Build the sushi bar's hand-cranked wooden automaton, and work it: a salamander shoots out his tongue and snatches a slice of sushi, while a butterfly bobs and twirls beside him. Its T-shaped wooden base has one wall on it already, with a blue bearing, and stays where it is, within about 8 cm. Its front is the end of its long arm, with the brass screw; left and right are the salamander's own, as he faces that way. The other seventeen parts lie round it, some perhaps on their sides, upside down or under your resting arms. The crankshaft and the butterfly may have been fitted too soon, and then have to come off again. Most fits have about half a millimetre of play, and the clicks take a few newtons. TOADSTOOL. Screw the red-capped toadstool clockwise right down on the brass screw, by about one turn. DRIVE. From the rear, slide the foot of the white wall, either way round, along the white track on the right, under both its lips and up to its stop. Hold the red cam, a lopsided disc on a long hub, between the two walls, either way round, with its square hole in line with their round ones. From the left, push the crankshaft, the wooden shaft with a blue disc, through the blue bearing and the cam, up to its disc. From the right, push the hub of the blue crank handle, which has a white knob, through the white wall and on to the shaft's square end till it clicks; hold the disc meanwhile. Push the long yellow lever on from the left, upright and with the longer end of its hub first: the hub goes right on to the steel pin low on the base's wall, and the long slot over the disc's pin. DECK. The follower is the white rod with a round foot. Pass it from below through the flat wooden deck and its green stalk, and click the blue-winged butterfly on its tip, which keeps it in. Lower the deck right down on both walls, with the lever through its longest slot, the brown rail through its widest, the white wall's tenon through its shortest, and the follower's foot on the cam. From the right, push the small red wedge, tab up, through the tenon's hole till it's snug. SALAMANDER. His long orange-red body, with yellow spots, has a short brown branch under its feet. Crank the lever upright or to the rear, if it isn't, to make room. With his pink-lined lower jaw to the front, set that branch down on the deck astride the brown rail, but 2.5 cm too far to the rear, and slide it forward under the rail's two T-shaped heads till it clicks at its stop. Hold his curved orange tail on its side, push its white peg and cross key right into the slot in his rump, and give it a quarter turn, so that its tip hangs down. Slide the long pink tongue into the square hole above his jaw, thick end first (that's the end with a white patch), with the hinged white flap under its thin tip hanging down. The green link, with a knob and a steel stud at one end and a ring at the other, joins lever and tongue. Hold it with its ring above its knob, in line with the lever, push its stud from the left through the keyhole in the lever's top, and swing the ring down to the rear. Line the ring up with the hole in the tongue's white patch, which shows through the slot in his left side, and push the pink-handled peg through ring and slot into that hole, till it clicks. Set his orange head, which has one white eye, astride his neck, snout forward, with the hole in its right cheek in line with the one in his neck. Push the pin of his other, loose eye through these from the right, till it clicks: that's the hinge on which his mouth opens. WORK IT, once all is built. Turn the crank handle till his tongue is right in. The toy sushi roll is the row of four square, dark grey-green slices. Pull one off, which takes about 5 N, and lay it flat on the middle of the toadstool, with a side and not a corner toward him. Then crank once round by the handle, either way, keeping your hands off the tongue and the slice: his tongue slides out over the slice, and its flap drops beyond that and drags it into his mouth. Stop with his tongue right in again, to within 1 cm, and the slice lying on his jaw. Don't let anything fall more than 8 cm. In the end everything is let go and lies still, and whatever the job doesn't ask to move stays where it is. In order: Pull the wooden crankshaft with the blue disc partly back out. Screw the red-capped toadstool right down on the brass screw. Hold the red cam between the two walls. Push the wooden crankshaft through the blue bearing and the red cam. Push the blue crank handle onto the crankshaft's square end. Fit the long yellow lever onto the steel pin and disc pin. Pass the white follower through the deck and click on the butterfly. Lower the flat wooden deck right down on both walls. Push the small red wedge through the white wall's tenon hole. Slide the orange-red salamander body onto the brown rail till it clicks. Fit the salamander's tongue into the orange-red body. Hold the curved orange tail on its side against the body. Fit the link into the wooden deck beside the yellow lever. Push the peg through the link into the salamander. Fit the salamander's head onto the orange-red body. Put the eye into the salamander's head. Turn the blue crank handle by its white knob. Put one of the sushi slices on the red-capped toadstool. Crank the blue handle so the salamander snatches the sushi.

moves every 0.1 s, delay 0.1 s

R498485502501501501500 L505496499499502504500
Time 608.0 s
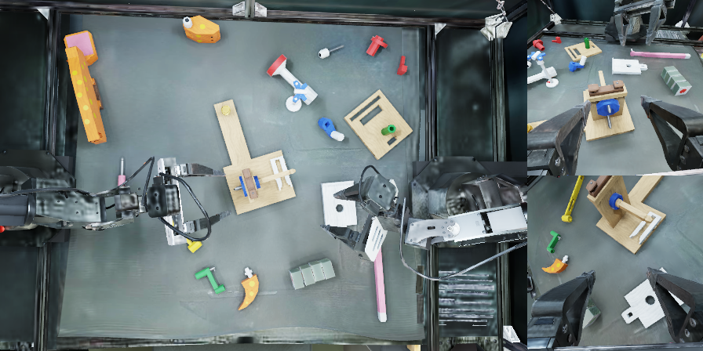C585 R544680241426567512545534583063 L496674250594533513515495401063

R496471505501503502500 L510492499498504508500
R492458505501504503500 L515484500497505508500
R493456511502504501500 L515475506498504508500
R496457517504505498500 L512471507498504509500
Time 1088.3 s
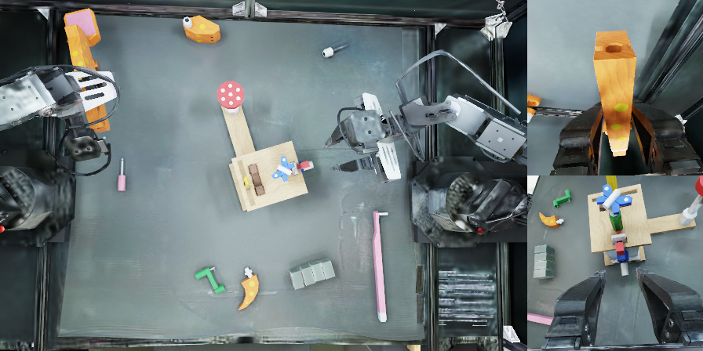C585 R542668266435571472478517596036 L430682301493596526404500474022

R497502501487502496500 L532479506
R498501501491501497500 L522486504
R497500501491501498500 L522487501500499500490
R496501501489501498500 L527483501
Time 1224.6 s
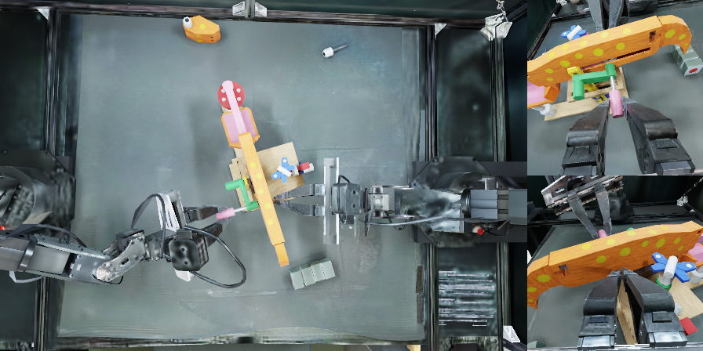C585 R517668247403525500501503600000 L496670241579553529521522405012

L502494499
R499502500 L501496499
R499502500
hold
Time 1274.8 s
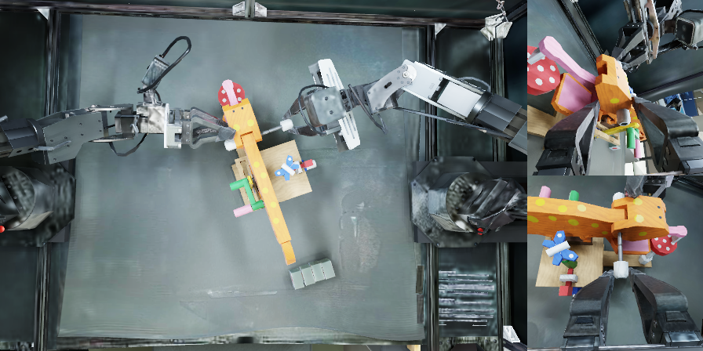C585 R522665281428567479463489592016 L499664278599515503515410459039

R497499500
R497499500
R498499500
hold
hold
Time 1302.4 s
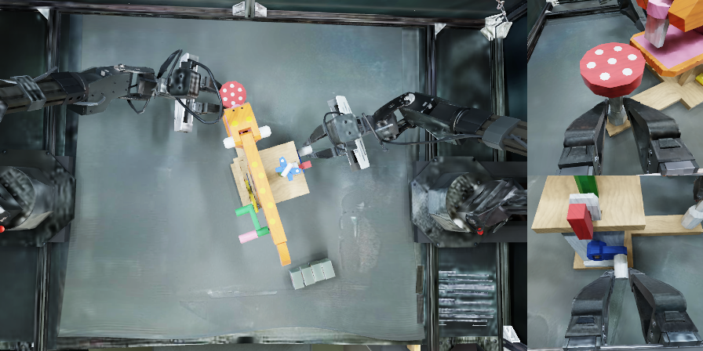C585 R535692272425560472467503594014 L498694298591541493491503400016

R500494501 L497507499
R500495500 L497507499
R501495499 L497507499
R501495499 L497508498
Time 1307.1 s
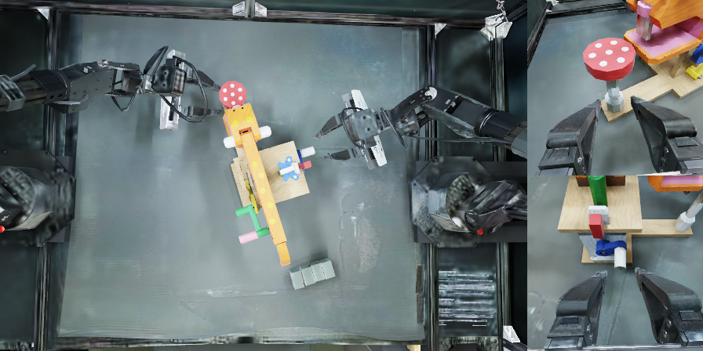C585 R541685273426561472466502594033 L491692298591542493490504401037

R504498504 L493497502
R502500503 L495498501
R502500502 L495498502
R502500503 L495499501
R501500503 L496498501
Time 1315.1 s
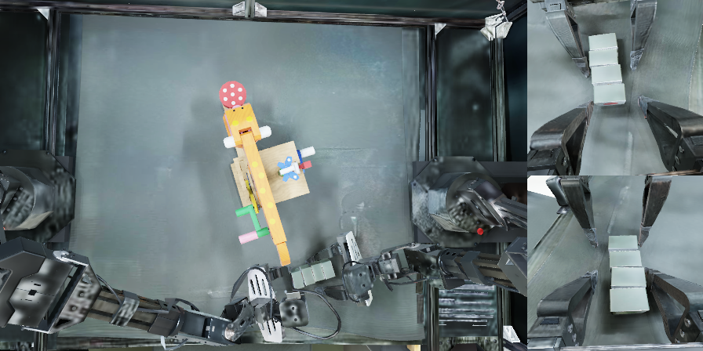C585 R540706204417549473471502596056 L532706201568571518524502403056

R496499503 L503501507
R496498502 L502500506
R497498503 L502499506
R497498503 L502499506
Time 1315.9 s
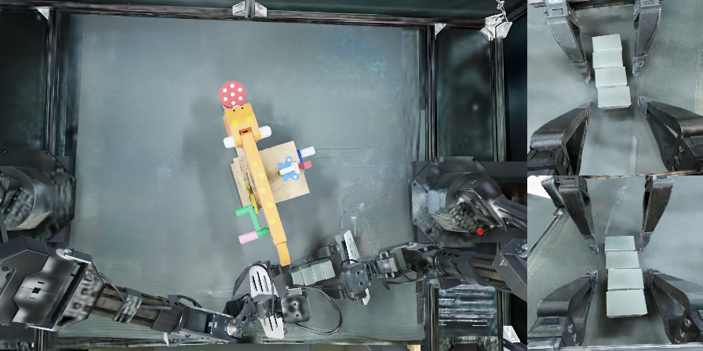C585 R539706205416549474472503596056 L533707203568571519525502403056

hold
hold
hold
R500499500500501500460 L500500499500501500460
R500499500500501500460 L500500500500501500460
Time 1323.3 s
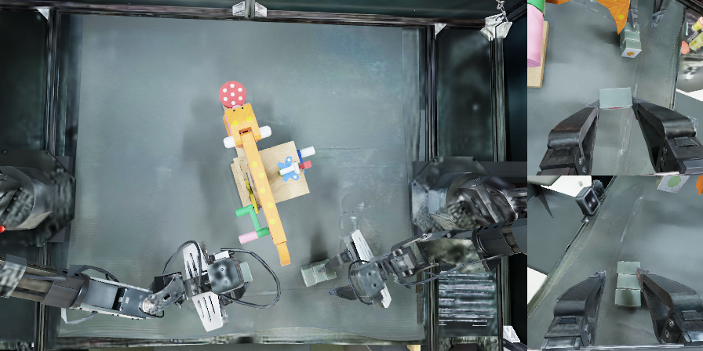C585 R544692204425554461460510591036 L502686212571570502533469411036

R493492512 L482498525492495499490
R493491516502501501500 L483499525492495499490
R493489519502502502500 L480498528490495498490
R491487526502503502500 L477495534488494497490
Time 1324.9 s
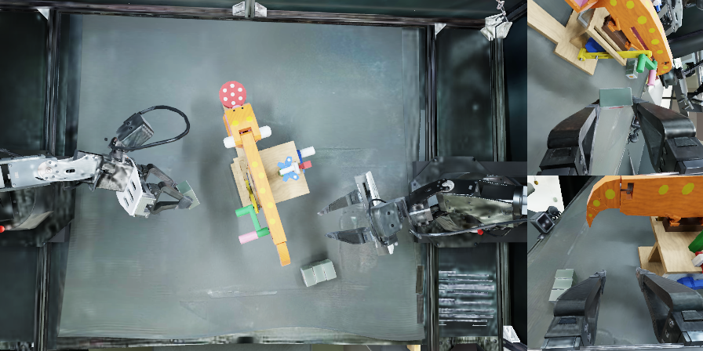C585 R542677236414544475470496595036 L478668250581557484545423455035

R509497526501504502500 L504491533489495508490
R509498526500504500500 L506493536489494510490
R510500527500503499500 L508493537486494513490
R508502522 L508495531489495510490
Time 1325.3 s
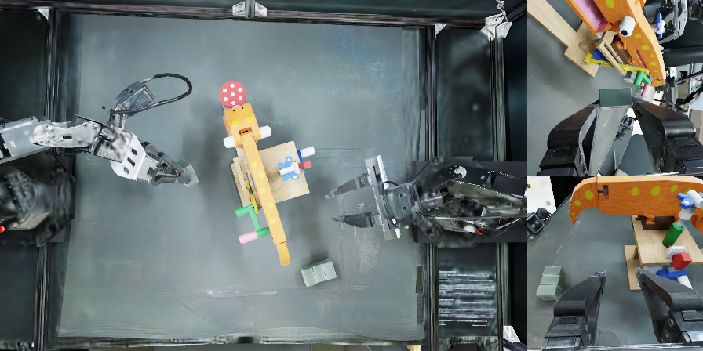C585 R544675245412543479474494596036 L478663260575563479556423470035

R507505524498501496500 L508497533488494511490
R506508527497500493500 L510496536485493513490
R501509539497501490500 L511495543484492515490
R497511543498501489500 L511495543484492515490
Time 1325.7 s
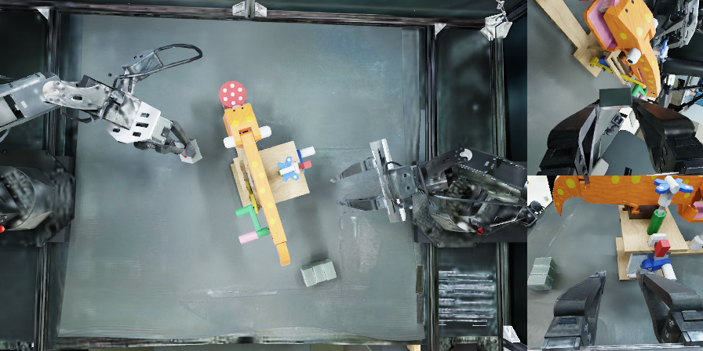C585 R547677254415548478473497596036 L480660270567569474568428486035

R495508532498500492500 L509499530489495510490
R493510531499500492500 L510502528489495510490
R490513535499500491500 L512502529487494512490
R491511532499501493500 L511503528488494510490
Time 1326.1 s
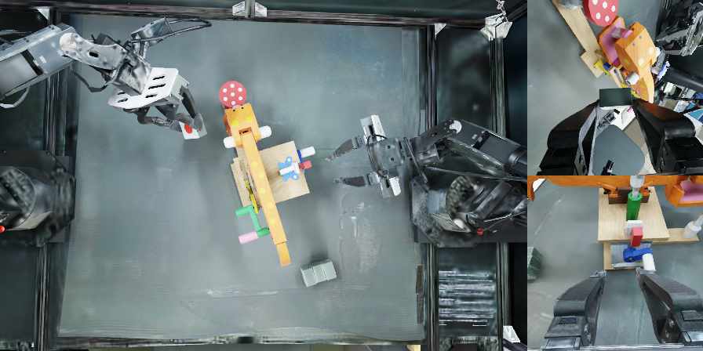C585 R544680264421557476471501596036 L482658279559574467578437499035

R492510529499502495500 L511504529488494511490
R492510526500501495500 L514504532485494513490
R494507520500502497500 L516508532483494515490
R497502513 L517510532483493516490
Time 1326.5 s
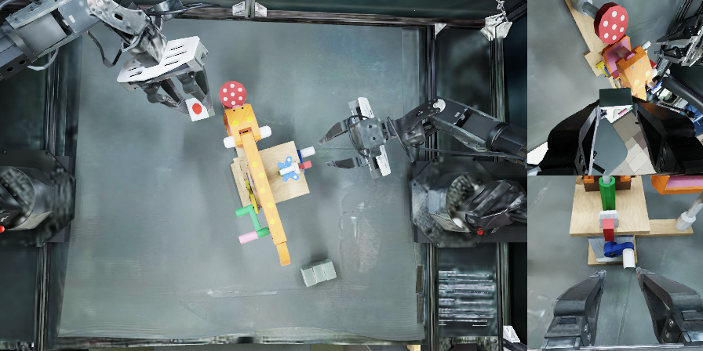C585 R542684271425561475470502595036 L485658287549576459586451512035

R499501508 L517513528483494516490
R499500507 L518516525483495516490
R499500507 L517518521484496515490
R498500507 L516518517486497514490
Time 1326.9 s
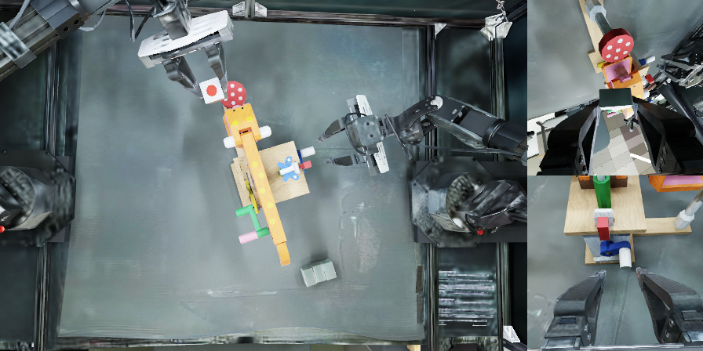C585 R542684271425562476470501595036 L491662294537576447593473525035

R499500506 L513517513488498511490
R499500503 L511515509491498509490
R499500502 L510514505492499507490
R500500501 L509512504494499506490
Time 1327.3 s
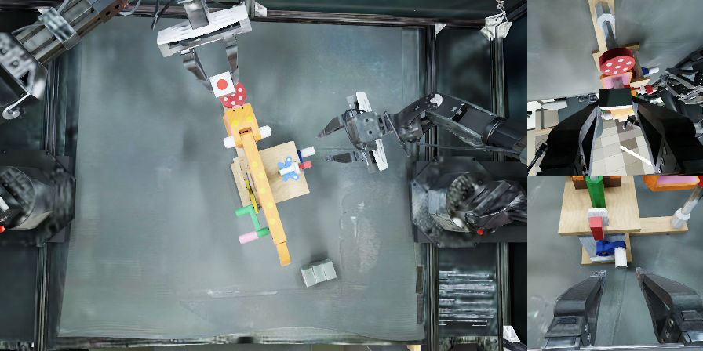C585 R542684273425562477472502596036 L494666298528574439595487528035

L508511502494499505490
L508510501494499505490
L509510500494499505490
L508510500494500504490
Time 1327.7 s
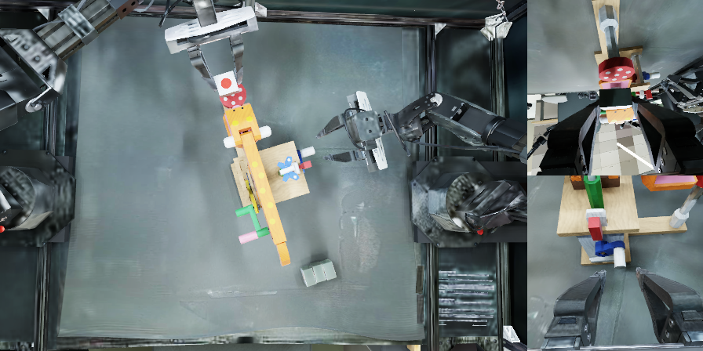C585 R541684273425562477472502596036 L495669298524573436595495529035

L507508500496500502490
L504506500497500501490
L504504500
L504504499
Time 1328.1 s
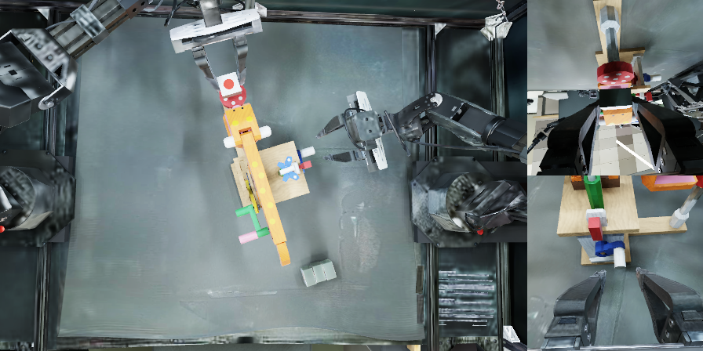C585 R541684273425561477472502596036 L496670298522572434596497528035

L504503500
L504504499
L503502500
L502502500
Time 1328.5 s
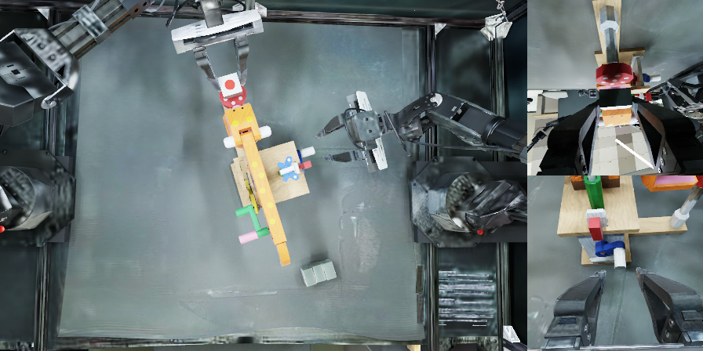C585 R541684273425561477472502596036 L496670298522571433596497529035

hold
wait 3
L500502499
L501504497
L500507496500501501490
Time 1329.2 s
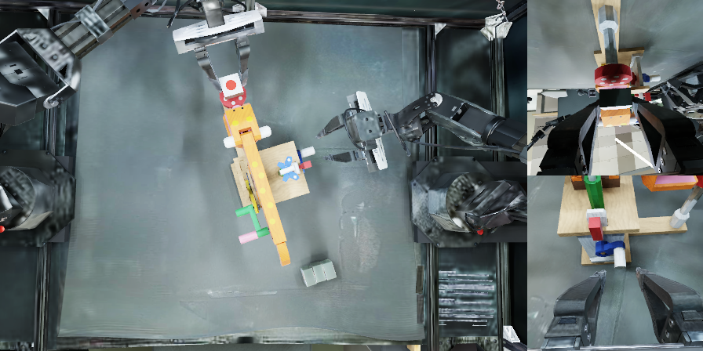C585 R541684273425562477472502596036 L497671298522571433596497529035

L499508495
L499508496
L499509497500501502490
L498510498
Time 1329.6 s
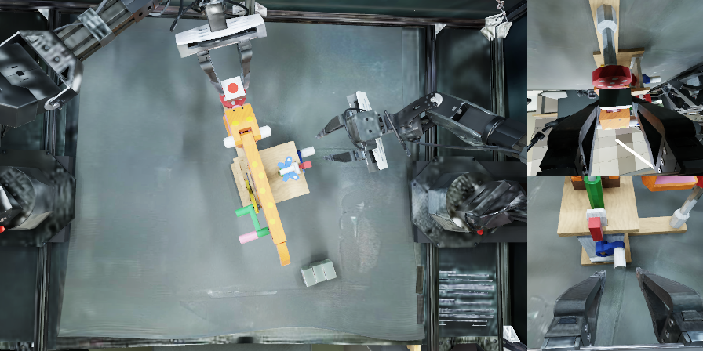C585 R541684273425562477472502596036 L498672297521571433596498529035

L498511498
L497508499
L497506499
L497505499
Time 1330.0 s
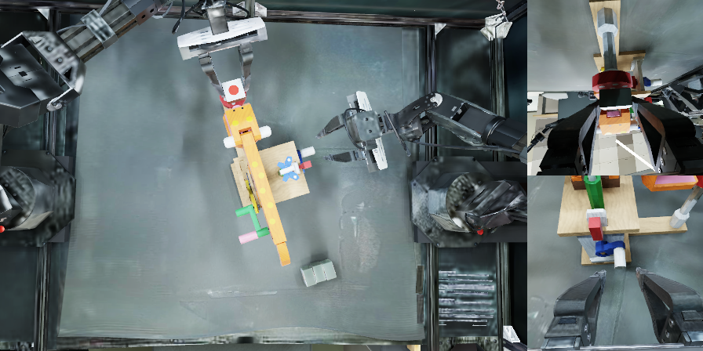C585 R541684273425562477472502596036 L498674297521572433596498528035

L497504499
L497504499
L498504499
L498503499
L499502500
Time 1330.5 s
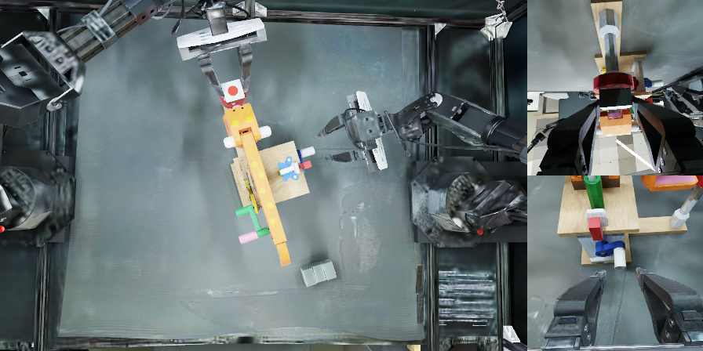C585 R541684273425562477472502596036 L497674297520571433596499528035

hold
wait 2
L499501501500500500517
L500501500499500500517
L500501500500500500514
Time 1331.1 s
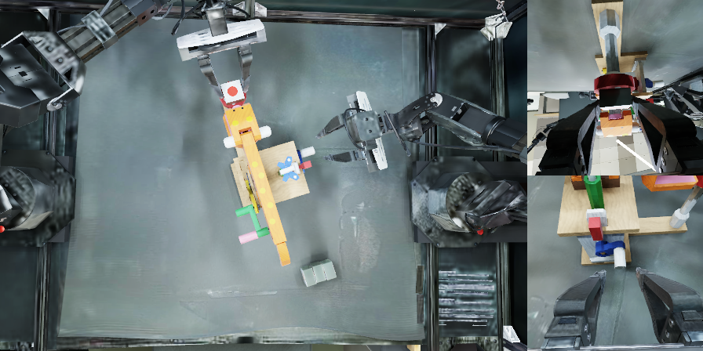C585 R541684273425562477472502596036 L497675296520571433596499528049

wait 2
L500498501
L500498500
L499493505
L498487510
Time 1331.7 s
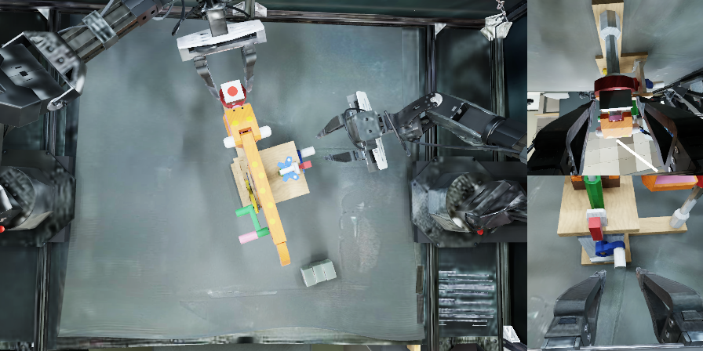C585 R541684273425562477472502596036 L497675296520571433596499527051

L497483514
L496482518
L495482520
L495482520
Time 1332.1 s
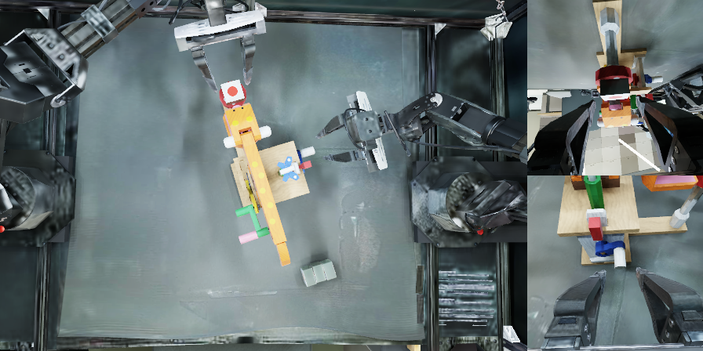C585 R541684273425562477472502596036 L496669300519571433596499526051

L497488514
L498493508
L500497504
L500498504
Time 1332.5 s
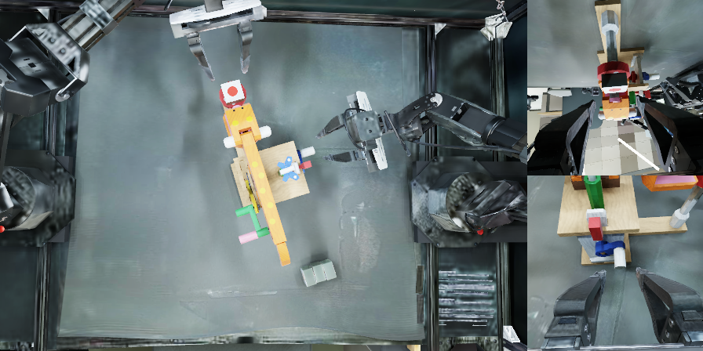C585 R541684273425562477472502596036 L495667303519571433596499526051

L500497504
L500497503
L500499503
L500499502
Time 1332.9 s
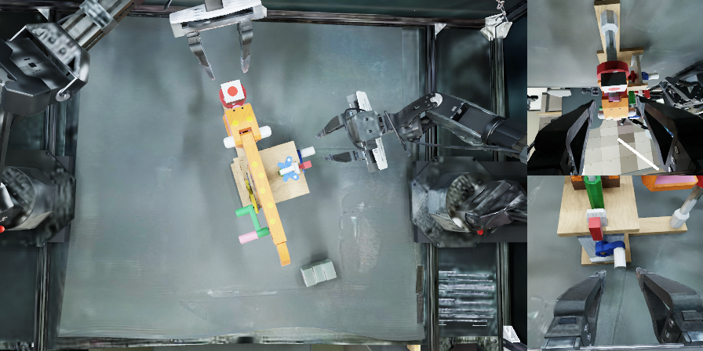C585 R541684273425562477472502596036 L495667303520571433596499527051

L500499502
hold
hold
hold
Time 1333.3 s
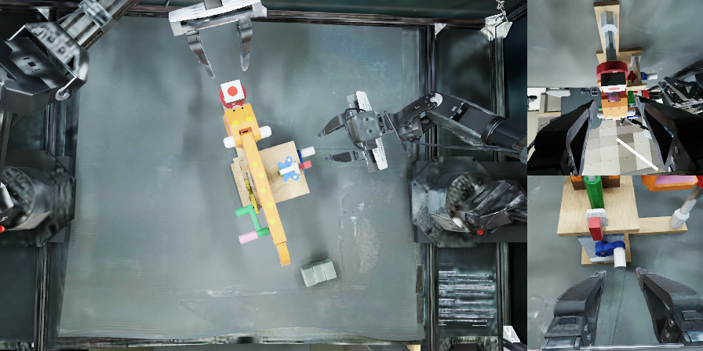C585 R541684273425562477472502596036 L495666304520571433596499528051

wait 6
L501500500503502493489
L501500500506504485489
L500497500508505480493
L497493501509505479500
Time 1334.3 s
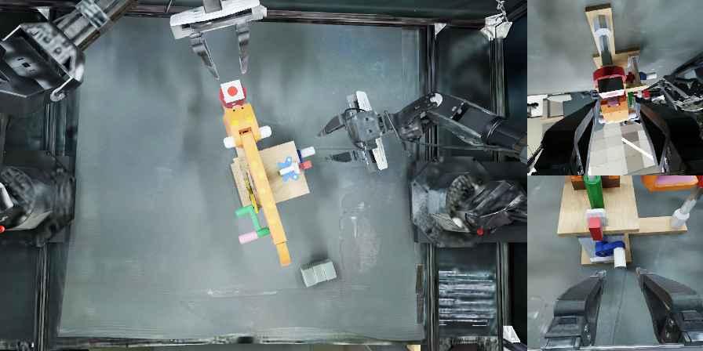C585 R541684273425562477472502596036 L496668304527571435596484522040

L495493501510505480500
L494493500510506480500
L493495499511506480500
L493495499511506480500
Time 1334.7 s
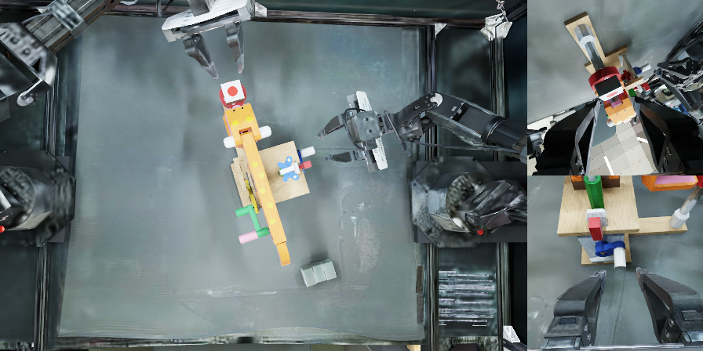C585 R541684273425562477472502596036 L495668304540570441590458512040

L492496499512506481500
L491497498513507482500
L490498498513507482500
L491499497514507482500
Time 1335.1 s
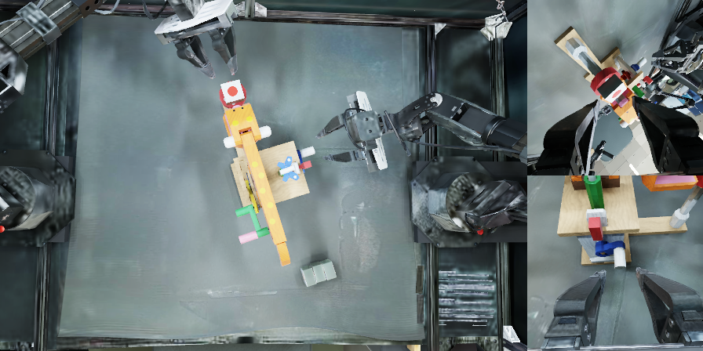C585 R541684273425562477472502596036 L493668304551568447579438496040

L491501497514506483500
L490501497515506483500
L489502497515506484500
L489502497516506484500
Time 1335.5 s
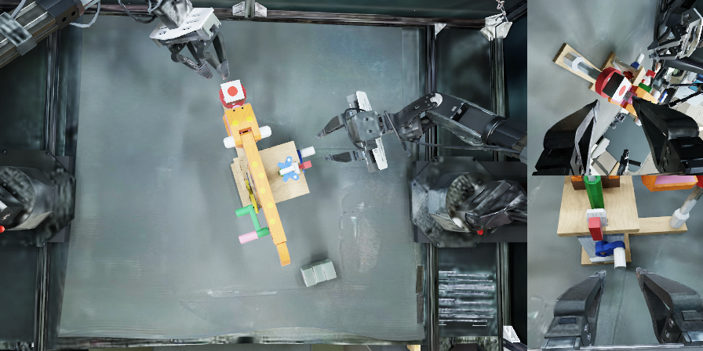C585 R541684273425562477472502596036 L490670303561565454563426477040

L489504496516506485500
L489505496516506485500
L489507496517506486500
L489507496517506487500
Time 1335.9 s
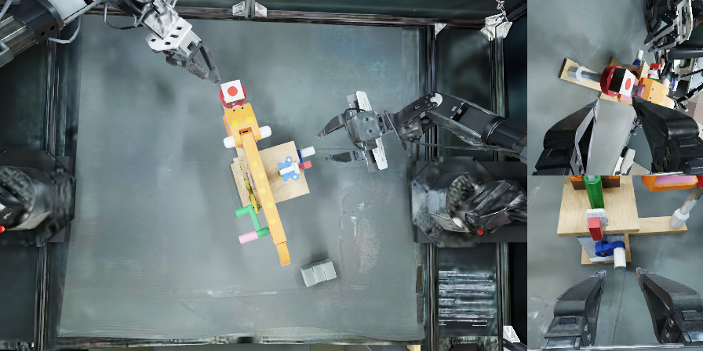C585 R541684273425562477472502596036 L487672302569562462545422456040

L490508495518506488500
L490509495518506488500
L490510495518506489500
L490511496518506490500
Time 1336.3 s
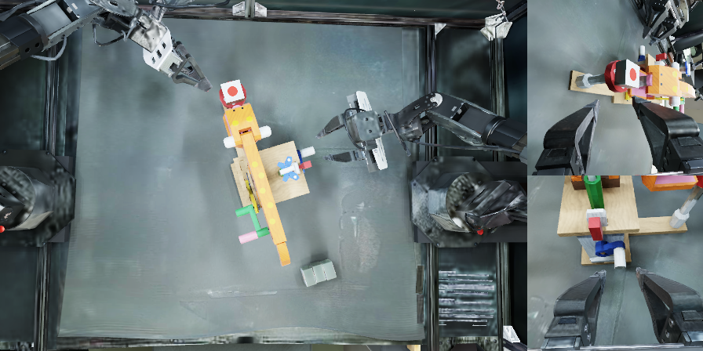C585 R541684273425562477472502596036 L485675301575558470529429436040

L491512496519506490500
L492513495519506490500
L493514495519506491500
L493514495519506492500
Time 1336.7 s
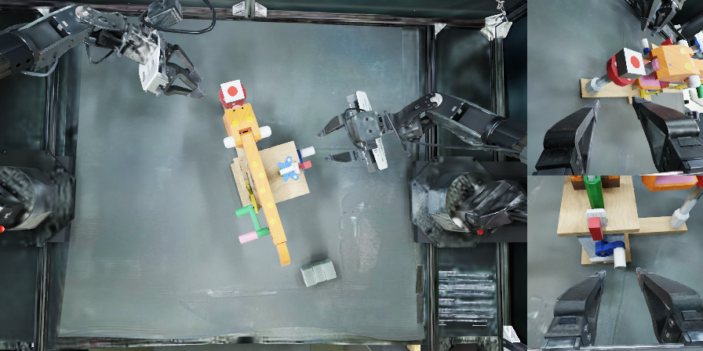C585 R541684273425562477472502596036 L483678301580555477514445418040

L495515495518506492500
L497516494518507492500
L500516493518507493500
L502519492518507493500
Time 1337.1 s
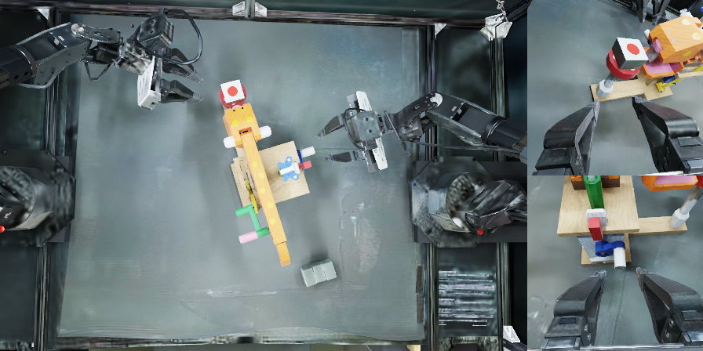C585 R541684273425562477472502596036 L482682301585551485502468405040

L506522491517508493500
L509523490514508494500
L508519490509506497500
L507516491506504498500
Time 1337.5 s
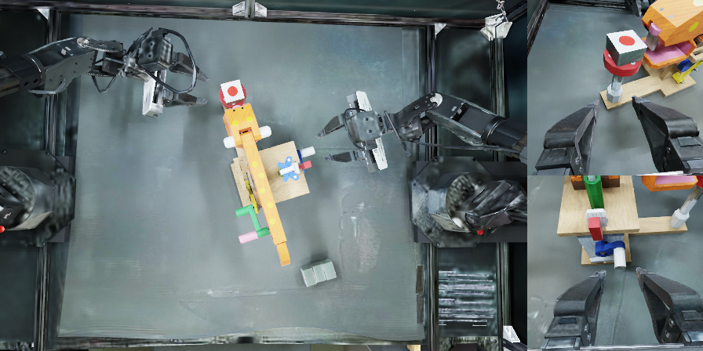C585 R541684273425562477472502596036 L485686301588546488492490401040

L506515492505503498500
L506514492504503498500
L505515490503503499500
L505514490503504499500
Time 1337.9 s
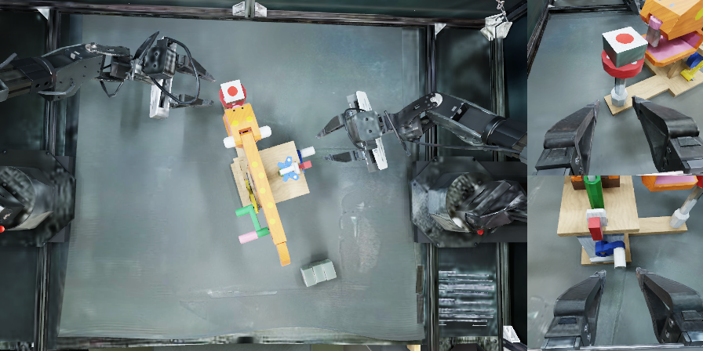C585 R541684273425562477472502596036 L488688301590543490490498401040

L505514491503504499500
L504512491502503499500
L502509492
L501506492
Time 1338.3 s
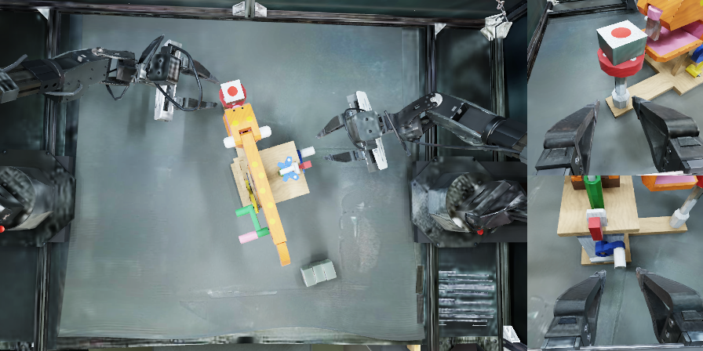C585 R541684273425562477472502596036 L489690301590542490488503401040

L500507492
L500506492
L500506492
L498505495
